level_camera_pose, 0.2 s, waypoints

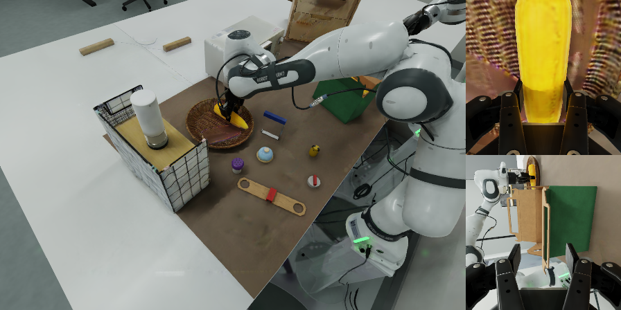R 748 476 986, -79 34 -51, 29 94 19, 56. L 39 676 676, 0 100 0, 65 0 76, 44. Camera 716, 5 82 57, 100 -6 0
R687619497421534449529594519056 L510669419500600500565500576044

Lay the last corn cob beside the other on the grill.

R687619496421534448528594519056 L511658419500600500565500576004
